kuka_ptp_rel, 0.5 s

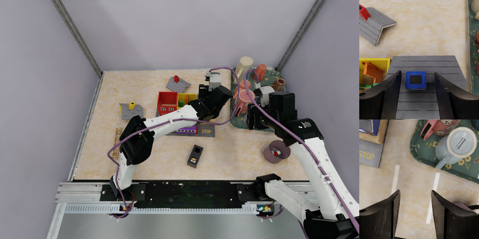R joints 11 54 59 -50 1 0, 256 -259 211, 69 13 -71, 18 -98 0, 43. L joints -56 120 102 -17 -48 -27, 409 -87 184, 92 -4 -38, -5 -100 0, 44. Camera -110 21 863, 50 3 -87, 0 -100 -3

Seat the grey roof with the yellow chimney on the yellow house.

R: GRIP(42.0)
L: PTP_REL {A1 -0.08, A2 -4.21, A3 -0.06, A4 -0.61, A5 -0.33, A6 -0.43}
L: GRIP(45.5)
